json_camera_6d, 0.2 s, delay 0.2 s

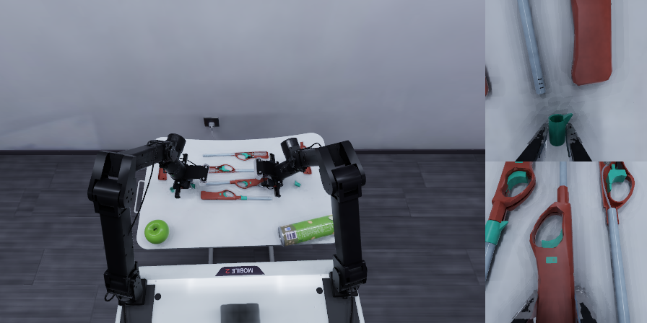R 64 77 1088, -71 38 59, -6 -87 49, 30. L -196 86 1065, 26 50 83, -9 86 -50, 13. Camera 996, -1 -50 -87
{"right": {"position": [0.064, 0.077, 1.088], "rotation": [-0.699, -0.314, -0.643, -0.063, -0.868, 0.492], "gripper": 0.030}, "left": {"position": [-0.196, 0.086, 1.065], "rotation": [0.963, -0.056, -0.265, -0.087, 0.863, -0.497], "gripper": 0.013}}

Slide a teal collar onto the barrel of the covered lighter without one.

{"right": {"position": [0.064, 0.077, 1.088], "rotation": [-0.700, -0.313, -0.642, -0.063, -0.868, 0.492], "gripper": 0.016}, "left": {"position": [-0.188, 0.083, 1.075], "rotation": [0.966, -0.147, -0.214, 0.022, 0.867, -0.498], "gripper": 0.000}}
